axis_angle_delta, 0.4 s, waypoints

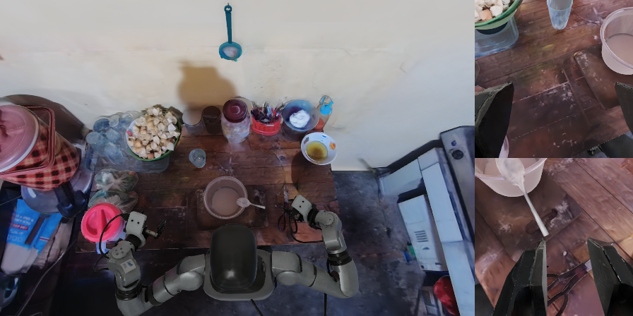R 203 -191 168, 48 61 -63, 80 -59 3, 31. L 164 283 249, 75 -28 -60, -36 -93 -1, 80. Camera 8 -3 1114, 38 -1 -92, -4 -100 -1

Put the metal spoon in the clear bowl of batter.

right position: 2.0 8.1 -8.4; rotation: -0.24 0.03 0.97 28.8; gripper: 3.0
